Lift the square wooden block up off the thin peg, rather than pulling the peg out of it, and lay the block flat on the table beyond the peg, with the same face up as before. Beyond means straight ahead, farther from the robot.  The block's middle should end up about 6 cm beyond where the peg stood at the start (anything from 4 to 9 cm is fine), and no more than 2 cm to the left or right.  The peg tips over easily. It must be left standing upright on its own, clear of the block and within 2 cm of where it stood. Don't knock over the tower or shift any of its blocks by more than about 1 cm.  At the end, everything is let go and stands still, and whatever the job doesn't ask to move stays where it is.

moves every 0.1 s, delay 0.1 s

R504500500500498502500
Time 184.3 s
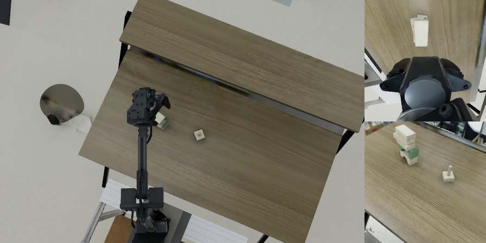C580 R486792305525596492441508420051

R507501500500497503500
R512501500501495506500
R517501499501494509500
R525501498501493510500
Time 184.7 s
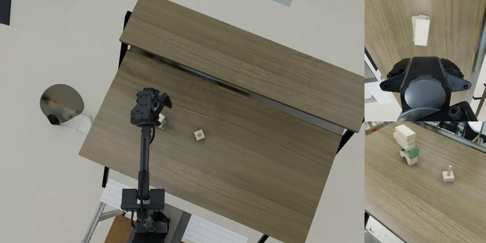C580 R489792305519598494451504413051

R529502497501492512500
R531504497501492513500
R533506497501492513500
R533508497501492513500
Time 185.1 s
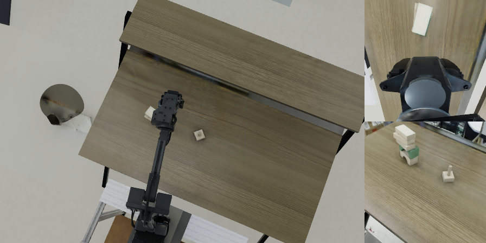C580 R498792304505600497466498406051

R532510497501492513500
R531515498499492513500
R530517497499492514500
R529519496499491514500
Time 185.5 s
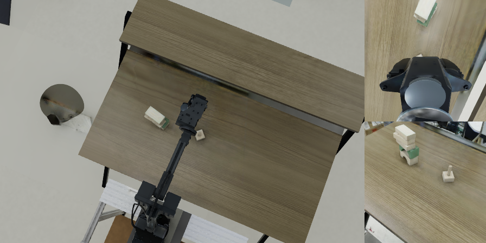C580 R510796303486599499487497401051

R528521496498491514500
R525524496498491514500
R523527496498491514500
R519529495498490515500
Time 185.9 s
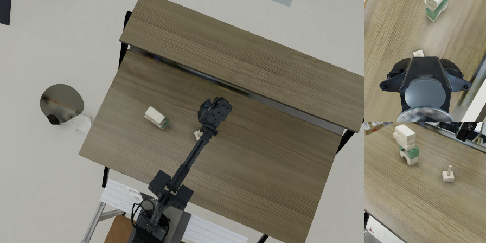C580 R518802302471596495504496400051

R516531495498490514500
R509532495498490514500
R504530495498491513500
R501522497498495510500
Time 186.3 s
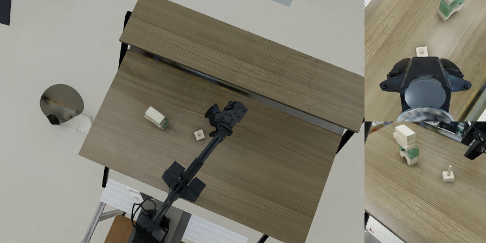C580 R523812300457589488523498403051

R498518498499496508500
R497516497499495507500
R496515498498496507500
R497511499498499505500
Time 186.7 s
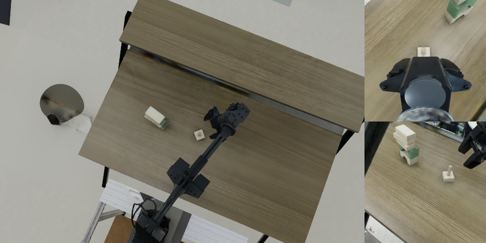C580 R523819299450585483533500405051

R497510498499500503500
R496509498
R495510499
R496508500
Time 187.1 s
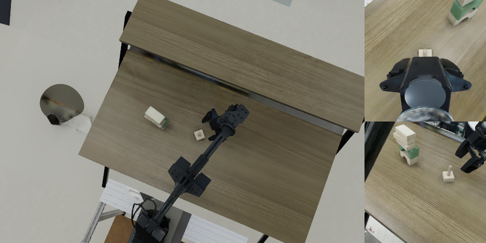C580 R522821298448583482534500406051

R498502500
R498497501
R498497501
hold
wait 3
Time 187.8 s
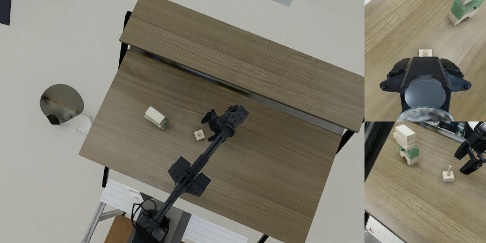C580 R522822298448583482533500406051

hold
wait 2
R498503500
R498506499
R498505499
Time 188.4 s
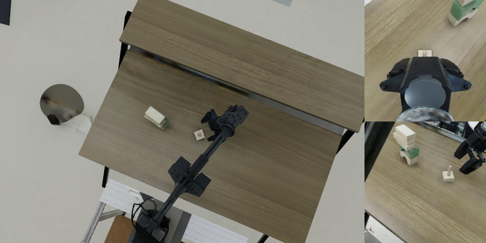C580 R521822298447583482533501406051

R497506498
R497508498
R497506499
R497505499500499500500
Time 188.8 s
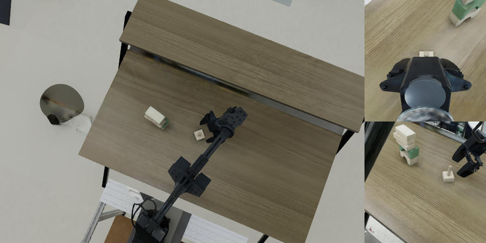C580 R520824297446582481532500405051

R496506499
R496505499
R497505499
R496507499
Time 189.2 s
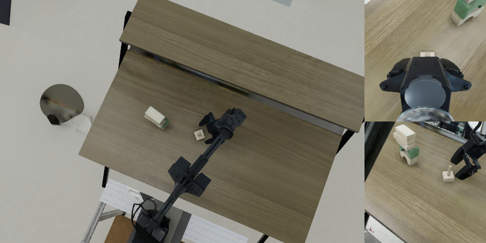C580 R519826296446582481532499405051

R497505500
R496505500
R495506500
R496505499
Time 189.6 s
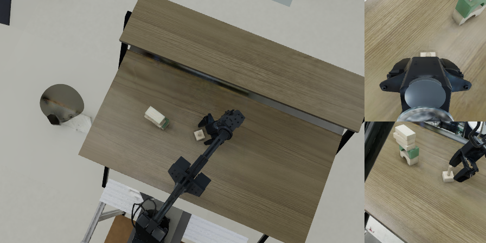C580 R519828295446582481532499405051

R496506500
R496506500
R497505500
R497505500
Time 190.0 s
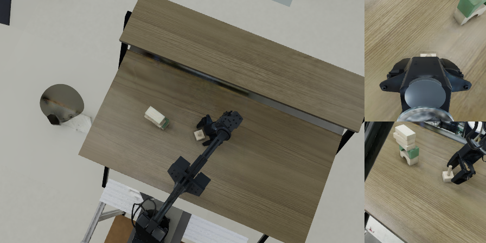C580 R518830295446582481532500405051

R497507501
R497507500
R498508500
R498509500
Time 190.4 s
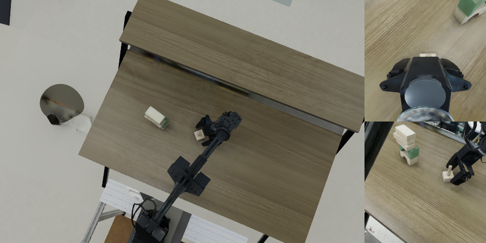C580 R517831295447583482532500405051

R498509501
R498510500
R498511500
R498510500
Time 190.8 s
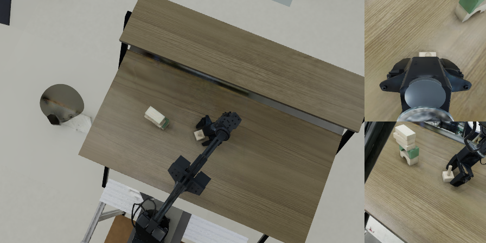C580 R517833295447583483532501405051

R500500500
R500500500
R499503500
R499503500
R499498500
R500494500
R499495500
R500498501
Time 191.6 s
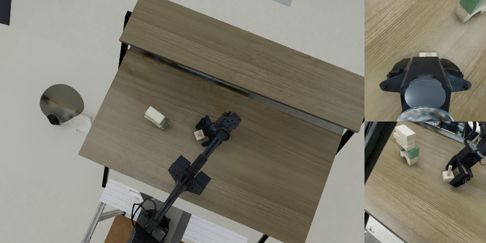C580 R517833295446582482532500405051

hold
hold
hold
hold
R500499500501500499469
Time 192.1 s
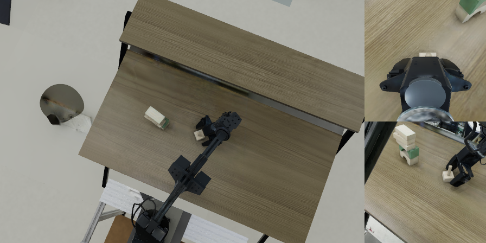C580 R517832295446582482532500405051

R499499500501500499469
R500499500500500499482
R500500500500500500491
R500500500500500500491
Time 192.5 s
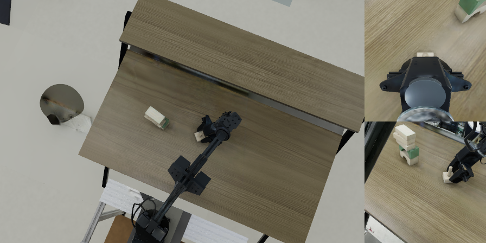C580 R517832295447583482532501405029

R500500500500500500491
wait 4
R500495500
R500489500
R500484500
R501480501
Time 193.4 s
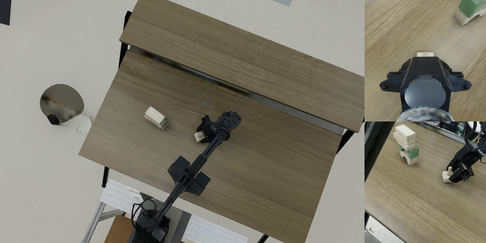C580 R517830295446582481533500406029

R500480501
R501481501
R501481501
R500481501
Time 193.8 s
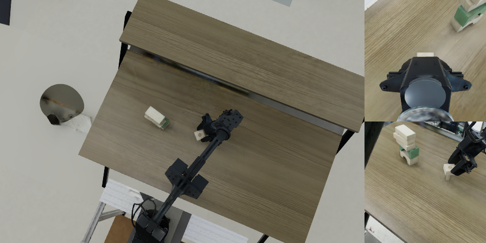C580 R517823295446582481533500406029

R500481501
R501481501
R502484507501505499490
R504488512501509499490
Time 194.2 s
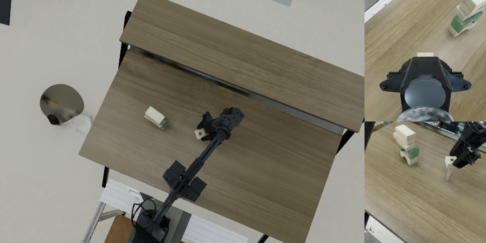C580 R517816295446582482532500405029

R507496517501511500490
R509503520501513500490
R508512519499514501490
R508518518499513501490
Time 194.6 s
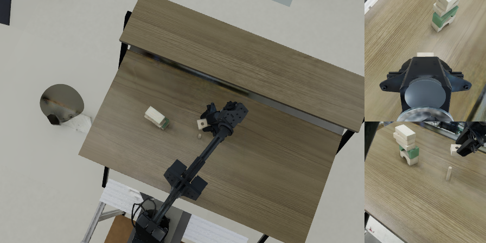C580 R519813303445583493516502401029

R508523516500512500490
R507527514499512500490
R505530509499507500490
R503531505
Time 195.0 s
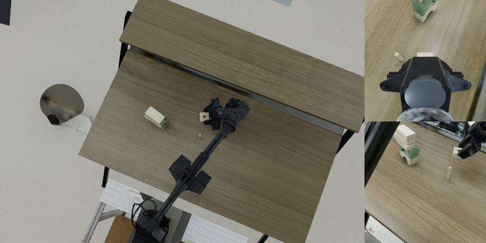C580 R521821309445583501501502400029

R502525502
R501521500
R501519500
R500517500
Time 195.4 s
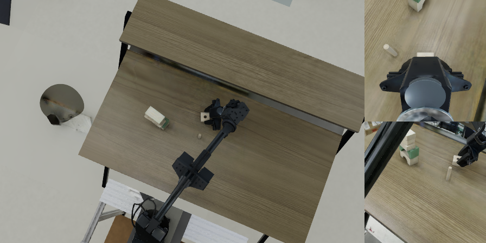C580 R522828310445583502499502400029

R500512499
R500511499
R500512499
R500510499
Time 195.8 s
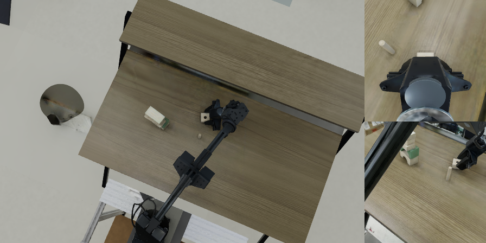C580 R522832310445583502499502400029

R500502499
R499496499
R500497499
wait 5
R500501500500500501522
R500500500500500501522
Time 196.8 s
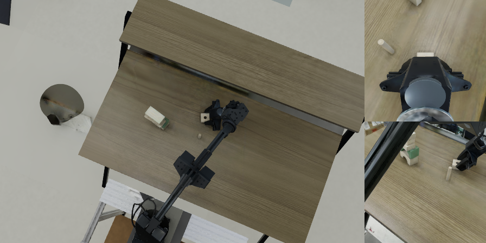C580 R522832310444583502499502400036

R500501499500500500515
hold
hold
hold
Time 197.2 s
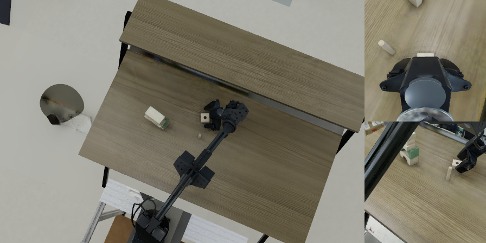C580 R522832310444583502499502400050

hold
R501494500
R502487500
R503475500
R505465501
R507463501
R508465501
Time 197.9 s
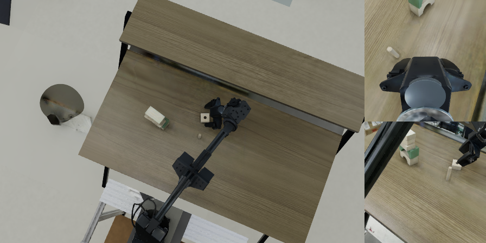C580 R522823310443582500500500400050

R506475500
R505483500
R503490500
R502495500
